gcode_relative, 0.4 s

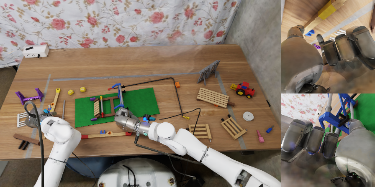R 505 56 59, 96 15 -25, 13 -99 -10, 12, tips -39 -155 236, -39 -173 237, -19 -147 138, 2 -149 134, 22 -157 126. L 518 437 33, 31 -3 -95, 6 100 -1, 36, tips -73 146 227, -73 190 227, -35 155 127, -17 158 124, 2 165 116. Camera 33 -8 896, 56 -3 -83, -6 -100 0

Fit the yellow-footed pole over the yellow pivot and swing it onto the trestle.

T1 G91 G1 X0.0 Y0.0 Z0.0 A0.0 B0.0 C0.0 S0.0
T2 G91 G1 X3.5 Y0.3 Z-10.6 A-0.1 B0.1 C0.0 S27.2
T2 M100 (thumb) 1.6 3.4 -0.8
T2 M100 (index) 1.1 -2.4 -0.5
